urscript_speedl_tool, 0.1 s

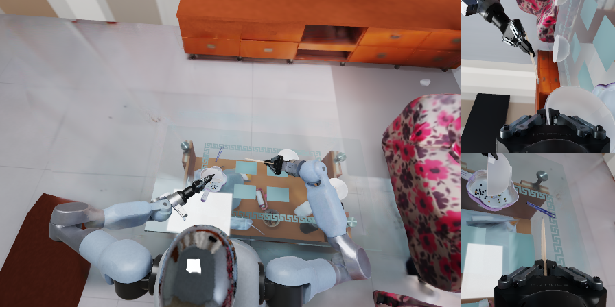R 194 1065 456, -52 73 45, 17 -43 89, 5. L -64 1091 390, 78 8 62, -1 99 -11, 7. Camera 1226, 2 90 43, 100 -2 0

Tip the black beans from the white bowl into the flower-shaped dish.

speedl(in_tool([0.000, 0.000, 0.000, 0.00, 0.00, 0.00]), a=5) # right
rq_move(255) # right
speedl(in_tool([0.028, -0.064, 0.043, -0.32, -0.11, -0.55]), a=5) # left
rq_move(255) # left
